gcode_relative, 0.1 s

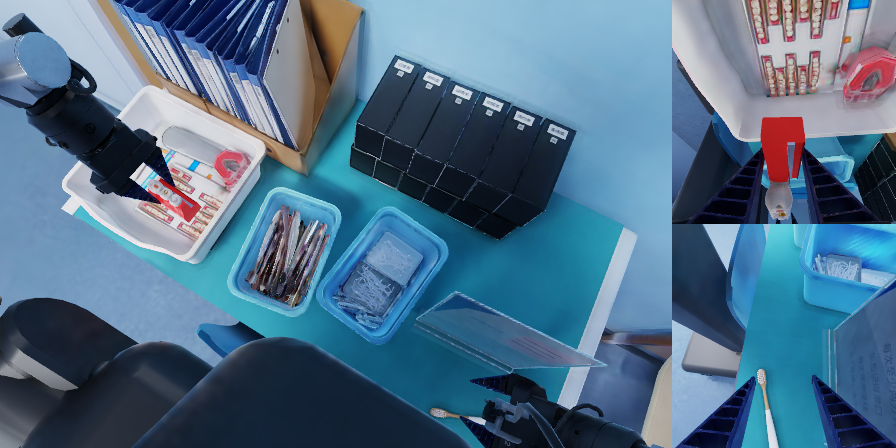R 205 -221 145, -7 64 -76, 99 15 3, 58. L 245 421 178, -1 -37 -93, 100 -6 1, 38. Camera 150 0 867, 27 16 -95, 50 -87 0

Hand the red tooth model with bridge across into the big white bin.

T1 G91 G1 X0.0 Y-4.2 Z-3.2 A-1.1 B-0.2 C0.4 S57.6
T2 G91 G1 X0.1 Y3.9 Z-4.7 A0.0 B0.0 C0.0 S0.0
